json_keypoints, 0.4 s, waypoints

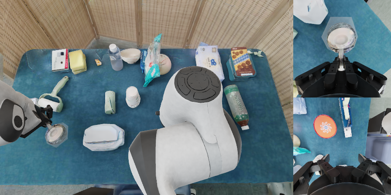R 341 -70 271, 0 0 -100, -100 -9 0, 85. L 353 414 128, -4 -2 -100, -74 67 2, 10. Camera 220 1 830, 37 2 -93, 7 -100 1
{"right": {"points": [341.1, -69.3, 390.6, 393.1, -64.8, 270.5, 288.6, -74.3, 270.7]}, "left": {"points": [357.2, 416.2, 248.2, 341.6, 424.1, 128.5, 363.5, 404.0, 128.0]}}

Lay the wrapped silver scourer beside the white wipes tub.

{"right": {"points": [341.3, -69.3, 390.6, 393.2, -64.8, 270.4, 288.6, -74.3, 270.8]}, "left": {"points": [297.4, 409.7, 206.4, 289.3, 416.3, 86.4, 304.2, 402.9, 86.4]}}
